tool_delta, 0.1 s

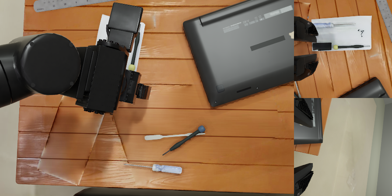R 348 653 202, -18 56 81, 97 -3 23, 82. L -101 791 97, 1 100 6, 97 0 -22, 29. Camera 836, -7 99 10, 100 7 0

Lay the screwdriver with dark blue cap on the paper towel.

L482538472498501523499
